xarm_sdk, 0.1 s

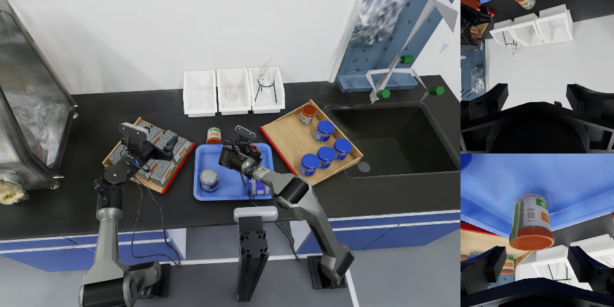R 454 -55 107, 60 -36 -72, 56 83 5, 83. L 353 233 351, 87 -39 -31, 41 91 0, 83. Camera -174 33 1032, 55 -2 -83, -5 -100 -1
right.set_servo_cartesian([454.1, -54.5, 106.5, 175.8, 44.2, 143.3])
right.set_gripper_position(836)
left.set_servo_cartesian([353.1, 232.8, 350.9, 179.6, 71.8, 155.3])
left.set_gripper_position(835)

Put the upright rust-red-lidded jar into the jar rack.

right.set_servo_cartesian([436.0, -50.3, 89.2, 179.6, 44.8, 145.9])
right.set_gripper_position(850)
left.set_servo_cartesian([353.1, 232.8, 350.8, 179.5, 71.8, 155.3])
left.set_gripper_position(841)
